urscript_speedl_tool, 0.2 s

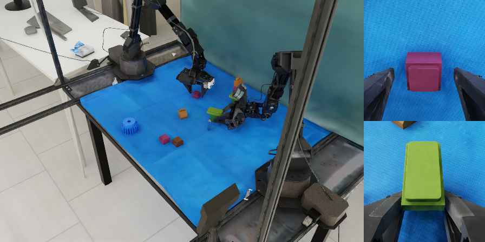R 147 873 1069, -84 43 34, 38 1 93, 31. L 66 873 1244, 0 100 -1, -87 1 49, 57. Camera 891, 0 64 77, 100 0 0

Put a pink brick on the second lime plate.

speedl(in_tool([0.000, 0.000, 0.000, 0.00, 0.00, 0.00]), a=5) # right
rq_move(201) # right
speedl(in_tool([0.000, -0.001, 0.002, 0.00, 0.00, 0.00]), a=5) # left
rq_move(55) # left
